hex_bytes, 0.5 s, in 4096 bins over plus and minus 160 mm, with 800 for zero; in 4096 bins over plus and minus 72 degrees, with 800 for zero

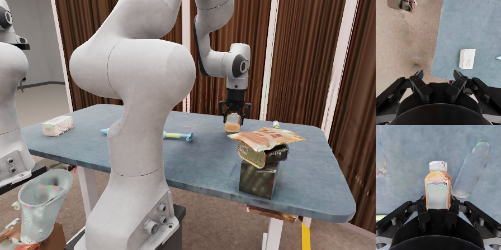R 204 331 980, -2 100 1, 97 2 -25, 58. L -791 154 1056, 0 100 -1, 98 0 -19, 85. Camera 393, 0 33 94, 100 0 0

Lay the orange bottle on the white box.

6B918E73780080D7EDCAC800800800800800800000
